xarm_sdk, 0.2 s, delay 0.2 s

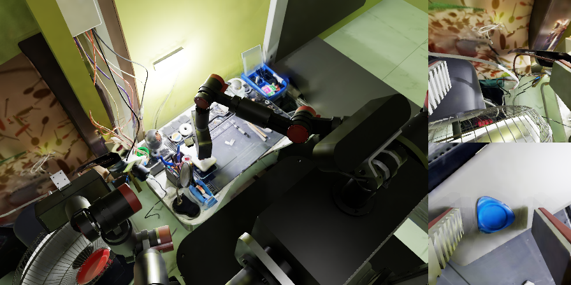R 476 -28 45, 5 3 -100, 88 -47 3, 49. L 458 380 346, 74 3 -67, 2 -100 -3, 70. Camera -14 318 1073, 40 -34 -85, -64 -77 0
right.set_servo_cartesian([476.0, -28.0, 45.4, 178.2, -3.0, 62.3])
right.set_gripper_position(596)
left.set_servo_cartesian([458.4, 380.4, 346.2, -177.2, -47.7, -1.2])
left.set_gripper_position(850)

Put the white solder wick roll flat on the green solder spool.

right.set_servo_cartesian([499.4, -43.0, 69.3, 178.2, -12.6, 59.8])
right.set_gripper_position(768)
left.set_servo_cartesian([458.7, 380.6, 346.4, -177.1, -47.7, -1.3])
